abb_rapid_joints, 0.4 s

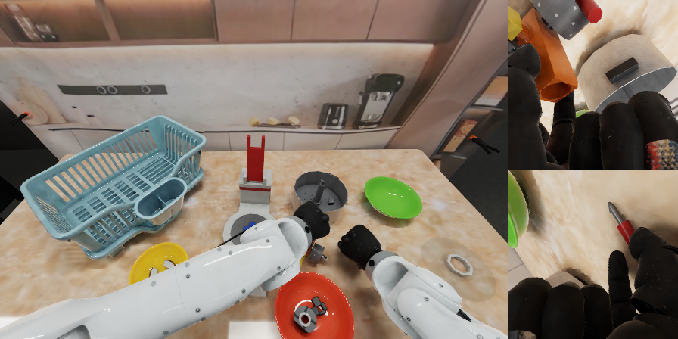R joints -96 -46 65 -100 -100 -3 23, 418 -292 16, 5 -24 -97, -98 -22 0, 21, tips -3 -137 184, -5 -162 183, -10 -141 106, 3 -138 95, 18 -131 88. L joints 53 -82 -19 -79 78 4 -27, 437 -153 78, -11 -20 -97, 85 -53 2, 25, tips -4 135 182, -2 172 178, -14 141 92, 4 140 85, 17 139 82. Camera 170 -9 615, 70 1 -71, 1 -100 0
T_ROB_R: MoveAbsJ [-96.1,-46.0,64.5,-100.5,-99.6,-3.3,23.2], vmax, fine, tool0;
T_ROB_R: g_MoveTo 21.3;
T_ROB_R: Set_thumb [-2.5,-136.8,183.6];
T_ROB_R: Set_index [-5.2,-162.5,183.1];
T_ROB_R: Set_middle [-9.5,-140.5,106.0];
T_ROB_R: Set_ring [3.0,-137.5,94.9];
T_ROB_R: Set_little [18.4,-130.7,87.8];
T_ROB_L: MoveAbsJ [52.8,-82.0,-19.1,-79.2,77.9,4.2,-26.5], vmax, fine, tool0;
T_ROB_L: g_MoveTo 25.1;
T_ROB_L: Set_thumb [-4.2,134.8,181.6];
T_ROB_L: Set_index [-2.2,171.6,177.9];
T_ROB_L: Set_middle [-14.4,140.5,92.0];
T_ROB_L: Set_ring [3.7,140.1,85.0];
T_ROB_L: Set_little [17.2,139.1,81.6];

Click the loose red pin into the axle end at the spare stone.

T_ROB_R: MoveAbsJ [-95.9,-46.7,64.0,-99.1,-100.2,-2.8,22.2], vmax, fine, tool0;
T_ROB_R: g_MoveTo 19.6;
T_ROB_R: Set_little [18.3,-130.8,87.6];
T_ROB_L: MoveAbsJ [52.8,-82.0,-19.1,-79.1,77.8,4.1,-26.8], vmax, fine, tool0;
T_ROB_L: g_MoveTo 5.8;
T_ROB_L: Set_thumb [-4.4,134.8,181.6];
T_ROB_L: Set_index [-2.4,172.0,178.1];
T_ROB_L: Set_middle [-14.5,140.6,91.9];
